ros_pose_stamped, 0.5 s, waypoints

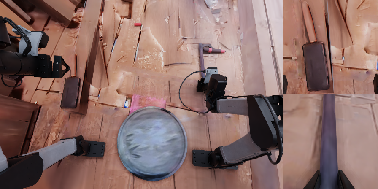R 411 -292 15, 81 -6 -59, 1 -99 11, 20. L 275 354 311, 46 0 -89, -1 -100 0, 98. Camera 52 8 714, 33 6 -94, 8 -100 -3
right_pose: {position: {x: 0.4112, y: -0.2923, z: 0.0147}, orientation: {x: 0.891, y: 0.029, z: 0.451, w: 0.050}}
right_gripper: {position: 0.0197}
left_pose: {position: {x: 0.2747, y: 0.3539, z: 0.3113}, orientation: {x: 0.971, y: -0.008, z: 0.238, w: 0.000}}
left_gripper: {position: 0.0982}

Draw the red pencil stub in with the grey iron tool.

right_pose: {position: {x: 0.3566, y: -0.3021, z: 0.0327}, orientation: {x: 0.879, y: 0.032, z: 0.474, w: 0.032}}
right_gripper: {position: 0.0130}
left_pose: {position: {x: 0.2748, y: 0.3539, z: 0.3115}, orientation: {x: 0.971, y: -0.008, z: 0.239, w: 0.000}}
